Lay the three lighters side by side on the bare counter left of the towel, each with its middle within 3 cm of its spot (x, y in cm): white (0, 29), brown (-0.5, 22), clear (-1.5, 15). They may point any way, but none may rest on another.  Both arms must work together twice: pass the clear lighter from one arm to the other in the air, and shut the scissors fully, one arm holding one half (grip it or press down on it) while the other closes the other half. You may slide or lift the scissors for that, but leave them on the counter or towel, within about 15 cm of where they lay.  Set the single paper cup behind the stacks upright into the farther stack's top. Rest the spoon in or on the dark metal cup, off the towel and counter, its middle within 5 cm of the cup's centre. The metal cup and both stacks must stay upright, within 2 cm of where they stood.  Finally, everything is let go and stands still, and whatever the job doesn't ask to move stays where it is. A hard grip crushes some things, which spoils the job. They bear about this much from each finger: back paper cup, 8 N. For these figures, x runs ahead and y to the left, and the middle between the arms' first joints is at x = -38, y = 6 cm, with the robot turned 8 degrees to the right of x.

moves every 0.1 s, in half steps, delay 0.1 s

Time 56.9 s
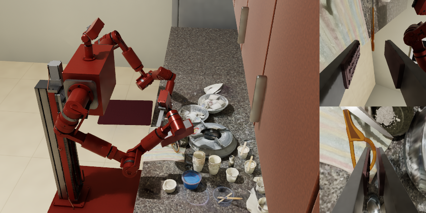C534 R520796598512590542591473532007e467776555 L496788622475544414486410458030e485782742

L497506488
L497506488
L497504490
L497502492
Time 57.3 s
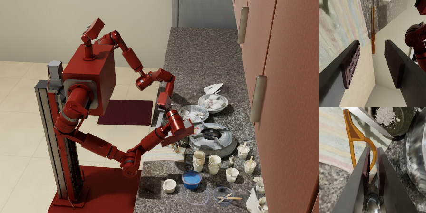C534 R520796598512590542591473532007e467776555 L496789620475544414486410458030e485782740

L497504494
L497504492
L499504494
L499502494e491508489
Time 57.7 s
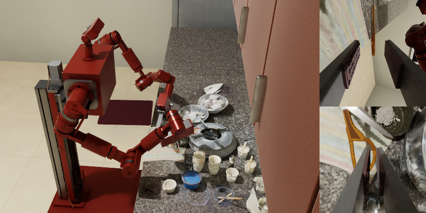C534 R520796598512590542591473532007e467776555 L495790618475544414486410458030e484783739

L497502494e491508489
L498502496
L500502496
L500502496
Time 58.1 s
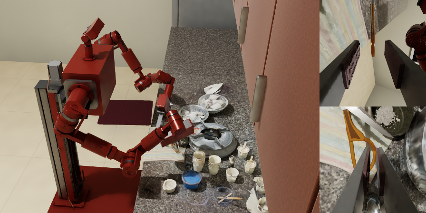C534 R520796598512590542591473532007e467776555 L495790617475544414486410458030e483783737

L500502496
L498502496
L497502494
L499502494
